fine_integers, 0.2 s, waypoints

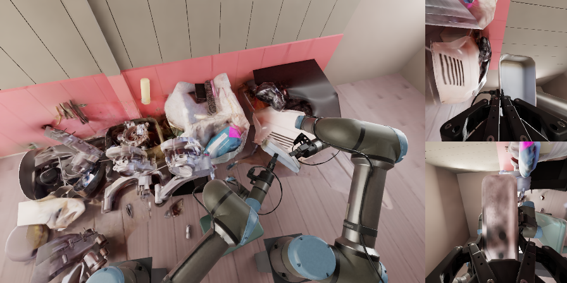R 431 -453 452, -31 94 11, -3 11 -99, 78. L 474 -417 414, 79 -60 11, -6 10 99, 3. Camera 15 -6 1387, 52 -7 -85, -14 -99 0
43060,-45336,45158,-14417,-2343,2545,7824,47400,-41742,41444,13272,6972,7165,300

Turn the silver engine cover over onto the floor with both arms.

42976,-45295,45777,-14011,-2080,2635,3795,47243,-41616,42174,13810,7124,7122,24
